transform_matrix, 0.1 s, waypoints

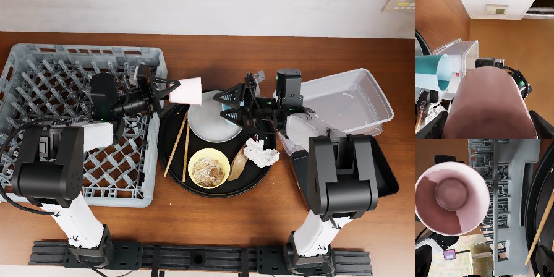R 377 -49 167, 17 96 -22, -3 -22 -97, 83. L 407 75 187, 37 -92 -7, 6 -6 100, 63. Camera -47 -32 912, 40 2 -92, 3 -100 -1
right matrix: 0.986 -0.026 0.166 0.377 -0.168 -0.222 0.960 -0.049 0.012 -0.975 -0.223 0.167; gripper: 0.083
left matrix: 0.925 0.056 0.375 0.407 0.378 -0.056 -0.924 0.075 -0.030 0.997 -0.073 0.187; gripper: 0.063

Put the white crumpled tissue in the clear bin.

right matrix: 0.981 -0.106 0.165 0.375 -0.184 -0.200 0.962 -0.046 -0.069 -0.974 -0.216 0.171; gripper: 0.082
left matrix: 0.936 0.112 0.334 0.400 0.340 -0.039 -0.940 0.058 -0.092 0.993 -0.075 0.177; gripper: 0.046
